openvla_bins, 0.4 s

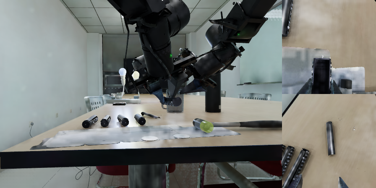R 120 -17 575, -62 55 56, 78 40 47, 38. L 64 12 445, 23 74 63, 89 -42 17, 20. Camera 97, -1 -100 -2

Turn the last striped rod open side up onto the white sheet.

141 135 149 146 122 89 107 137 145 123 124 127 164 0
